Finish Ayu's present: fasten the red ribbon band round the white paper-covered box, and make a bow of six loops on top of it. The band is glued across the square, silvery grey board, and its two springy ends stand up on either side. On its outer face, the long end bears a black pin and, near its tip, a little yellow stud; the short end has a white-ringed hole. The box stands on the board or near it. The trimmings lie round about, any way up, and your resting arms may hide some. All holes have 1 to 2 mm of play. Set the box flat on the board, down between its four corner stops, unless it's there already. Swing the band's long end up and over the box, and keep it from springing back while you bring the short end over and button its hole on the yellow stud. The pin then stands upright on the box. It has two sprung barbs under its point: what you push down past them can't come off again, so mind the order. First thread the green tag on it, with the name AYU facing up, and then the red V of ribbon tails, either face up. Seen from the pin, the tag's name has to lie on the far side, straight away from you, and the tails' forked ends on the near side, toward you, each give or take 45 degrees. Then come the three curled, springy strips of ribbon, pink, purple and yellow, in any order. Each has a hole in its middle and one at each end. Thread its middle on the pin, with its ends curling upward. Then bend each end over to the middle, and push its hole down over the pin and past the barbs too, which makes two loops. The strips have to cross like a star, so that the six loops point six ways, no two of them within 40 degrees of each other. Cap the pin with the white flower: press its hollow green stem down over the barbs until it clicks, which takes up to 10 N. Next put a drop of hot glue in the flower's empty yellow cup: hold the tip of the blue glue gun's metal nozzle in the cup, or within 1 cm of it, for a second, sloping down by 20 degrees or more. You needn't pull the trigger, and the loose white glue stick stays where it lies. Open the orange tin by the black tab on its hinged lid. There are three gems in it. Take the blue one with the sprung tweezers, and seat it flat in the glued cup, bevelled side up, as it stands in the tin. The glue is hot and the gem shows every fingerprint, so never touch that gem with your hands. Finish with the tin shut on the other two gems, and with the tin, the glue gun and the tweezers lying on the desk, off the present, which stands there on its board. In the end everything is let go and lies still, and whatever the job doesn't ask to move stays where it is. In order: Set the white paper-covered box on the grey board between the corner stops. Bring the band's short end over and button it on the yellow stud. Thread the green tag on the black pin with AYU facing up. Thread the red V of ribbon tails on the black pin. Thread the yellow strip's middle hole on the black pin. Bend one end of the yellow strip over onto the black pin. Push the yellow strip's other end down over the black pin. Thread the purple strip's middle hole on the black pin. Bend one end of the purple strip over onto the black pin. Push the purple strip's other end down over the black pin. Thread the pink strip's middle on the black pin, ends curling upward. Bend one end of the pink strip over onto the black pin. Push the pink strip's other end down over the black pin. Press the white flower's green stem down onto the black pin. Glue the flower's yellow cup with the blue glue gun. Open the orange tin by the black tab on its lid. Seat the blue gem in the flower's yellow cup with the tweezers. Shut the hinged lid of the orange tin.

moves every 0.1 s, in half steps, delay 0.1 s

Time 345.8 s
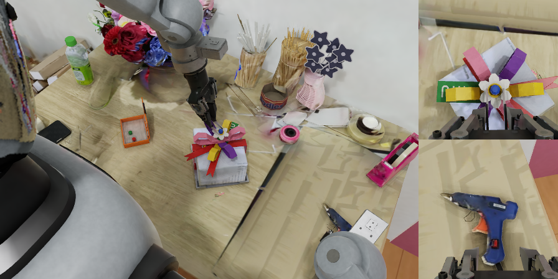C554 R574692307536587535571500430046e565595196 L499668381524596488456500410024e418532374

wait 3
L500492500
L498486501
L501472502
L500466500
L502454499e475482489
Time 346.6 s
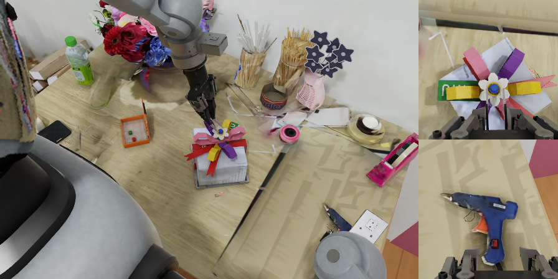C554 R574692307536587535571500430046e565595196 L499664381524596488456500410024e417530372

L501446497e473480485
L502464499
L503488501
hold
